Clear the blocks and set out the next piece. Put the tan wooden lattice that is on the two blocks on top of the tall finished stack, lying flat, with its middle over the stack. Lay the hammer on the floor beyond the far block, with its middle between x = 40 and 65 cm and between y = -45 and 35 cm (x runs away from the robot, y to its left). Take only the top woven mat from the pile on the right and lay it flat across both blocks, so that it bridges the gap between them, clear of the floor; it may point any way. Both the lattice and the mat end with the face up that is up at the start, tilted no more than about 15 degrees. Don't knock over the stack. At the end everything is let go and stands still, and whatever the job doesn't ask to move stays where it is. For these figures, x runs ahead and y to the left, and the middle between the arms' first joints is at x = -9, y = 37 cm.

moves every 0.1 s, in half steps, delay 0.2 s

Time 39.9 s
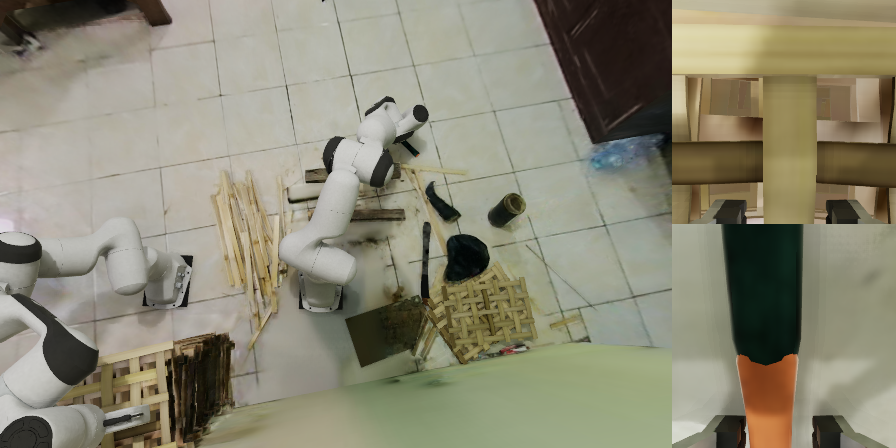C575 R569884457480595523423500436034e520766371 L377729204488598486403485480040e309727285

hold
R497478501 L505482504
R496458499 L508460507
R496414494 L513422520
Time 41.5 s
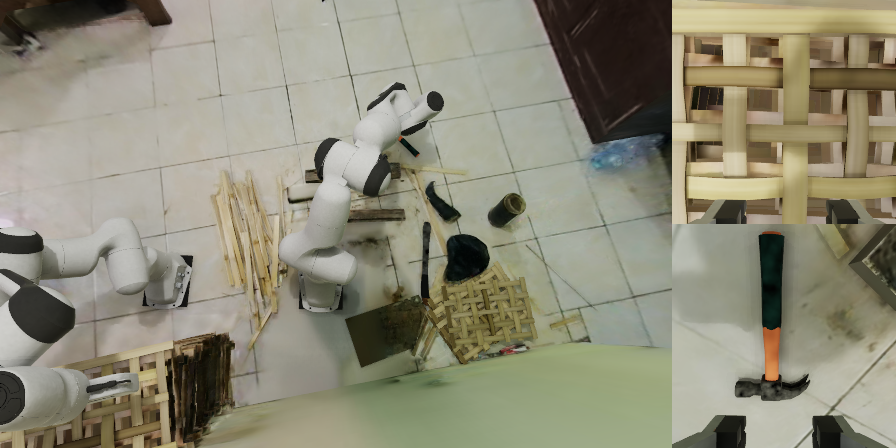C575 R573847447479594525426502433034e514742355 L379711222488598486403486480040e312725287

R517480408493484497500 L509506514
R520478407493486497500 L509506514
R519478402493484497500 L511504515
R522478395493482497500 L510504513
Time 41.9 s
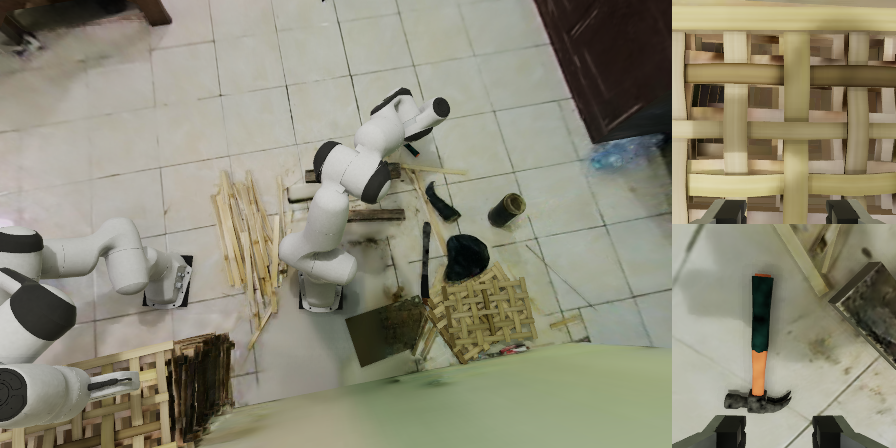C575 R575844437479595524430503429034e514738350 L379711222488598486403486480040e312725287

R516482410493486497500 L509500506
R518480406493486497500 L509500499
R519478404493484497500 L509498495
R521478397493482497500 L507498494
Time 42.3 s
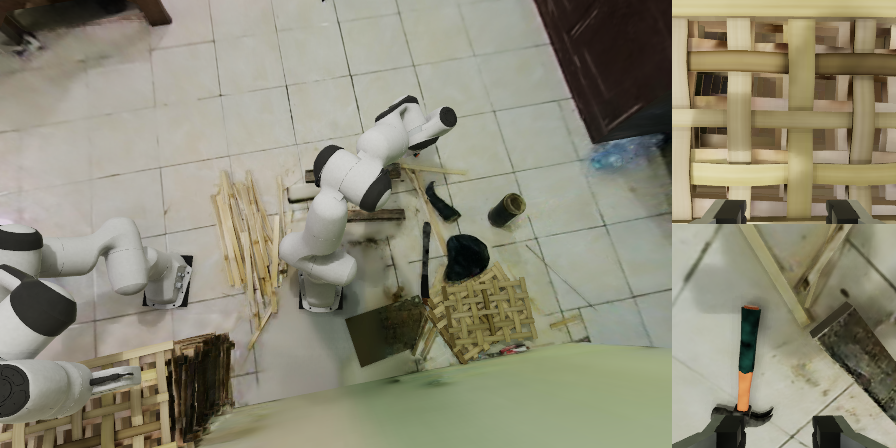C575 R579841424479595522435503424034e513733343 L379712225489599487403486480040e311725289

R518480410492484499500 L506498496
R519478409492484499500 L503498497
R519478404493484497500 L501498496
R521476397493482497500 L499498497
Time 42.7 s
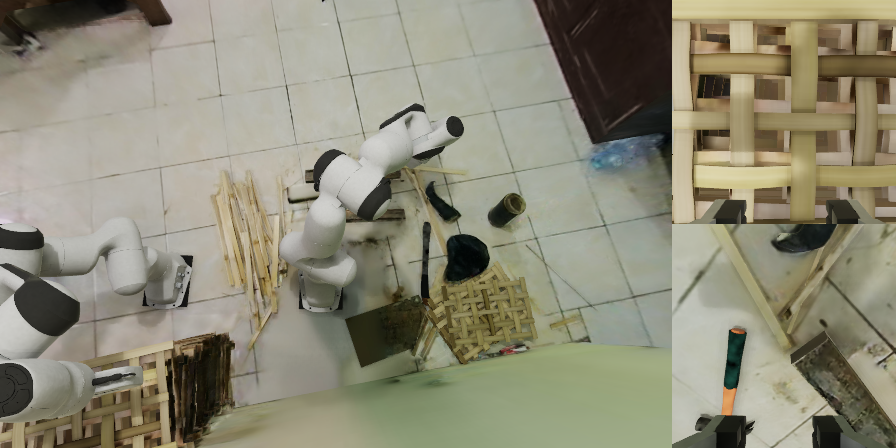C575 R583838413479596520440503420034e513730337 L380712224488598486403485480040e312724289

R516480410493486497500 L497496497
R517478408493486497500 L497496497
R518478406493484497500 L499496497
R521476399493482497500 L499496497
